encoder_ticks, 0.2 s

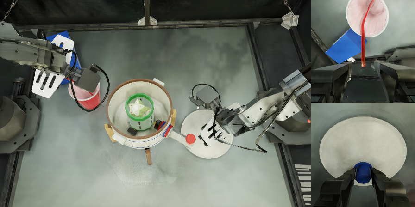R joints 23 -4 47 -28 46 95, -50 -187 46, 26 22 -94, -63 78 0, 25. L joints -6 -15 25 24 95 16, 74 249 207, 39 21 -90, -88 37 -30, 36. Camera -317 -14 778, 44 -1 -90, -3 -100 0
2315,1999,2579,1725,2575,3127,25,1985,1881,2337,2320,3130,2230,36

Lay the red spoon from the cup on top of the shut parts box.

2315,1999,2579,1725,2575,3127,0,2001,1890,2345,2317,3126,2222,36
